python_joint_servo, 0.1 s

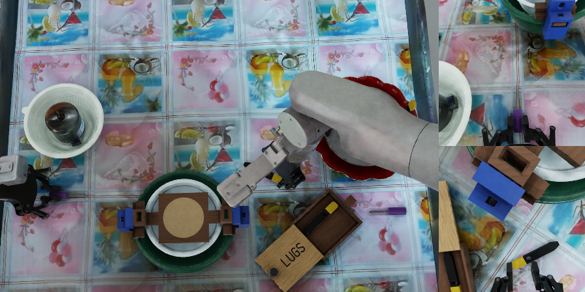R joints 91 27 -116 -85 21 14 59, 402 -91 38, -9 12 -99, 80 59 0, 27. L joints -84 64 128 -65 -56 -30 -61, 382 321 19, 2 -72 -69, -100 -2 -1, 13. Camera 130 21 1089, 30 -1 -95, -3 -100 0
right.servo_j([1.586, 0.476, -2.032, -1.488, 0.360, 0.246, 1.028])
right.gripper.move(0.027)
left.servo_j([-1.470, 1.111, 2.241, -1.143, -0.971, -0.515, -1.066])
left.gripper.move(0.013)

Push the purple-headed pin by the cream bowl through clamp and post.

right.servo_j([1.639, 0.417, -2.090, -1.513, 0.210, 0.093, 1.048])
right.gripper.move(0.028)
left.servo_j([-1.468, 1.110, 2.242, -1.144, -0.974, -0.510, -1.072])
left.gripper.move(0.000)
